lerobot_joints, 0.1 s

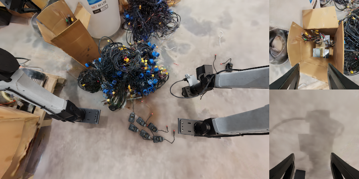R joints 2 104 30 -16 0 -16, 208 -316 100, -1 0 -100, 32 -95 0, 62. L joints 25 116 133 -80 18 65, 435 473 466, 52 -10 -85, -61 -74 -29, 50. Camera 49 -2 738, 23 7 -97, 10 -99 -4
{"right_j1.pos": 2.4, "right_j2.pos": 104.5, "right_j3.pos": 30.2, "right_j4.pos": -16.3, "right_j5.pos": 0.1, "right_j6.pos": -16.1, "right_grip.pos": 63, "left_j1.pos": 25.2, "left_j2.pos": 115.6, "left_j3.pos": 133.0, "left_j4.pos": -80.5, "left_j5.pos": 18.4, "left_j6.pos": 64.8, "left_grip.pos": 51}

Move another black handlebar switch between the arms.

{"right_j1.pos": -7.4, "right_j2.pos": 106.7, "right_j3.pos": 34.2, "right_j4.pos": -18.1, "right_j5.pos": 0.2, "right_j6.pos": -22.9, "right_grip.pos": 63, "left_j1.pos": 25.2, "left_j2.pos": 115.6, "left_j3.pos": 133.0, "left_j4.pos": -80.5, "left_j5.pos": 18.4, "left_j6.pos": 64.8, "left_grip.pos": 51}
